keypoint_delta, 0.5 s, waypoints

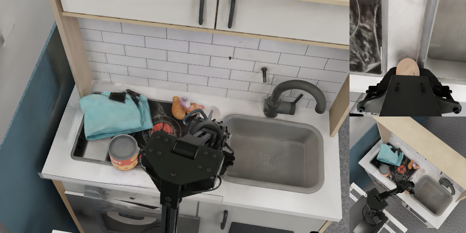R 74 866 430, -1 100 -1, 100 1 -5, 34. Camera 951, 0 84 55, 100 0 0

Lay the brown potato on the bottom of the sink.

R499455499535500501466499504
